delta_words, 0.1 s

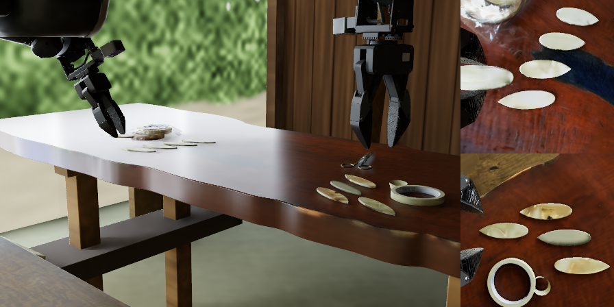R 252 186 920, 1 100 -2, 93 0 36, 43. L -295 264 1436, 48 86 -18, -35 -1 -94, 29. Camera 300, 0 22 98, 100 0 0

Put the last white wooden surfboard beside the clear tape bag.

R right 0 close 1 L right 1 down 4 tipaway 0 close 6
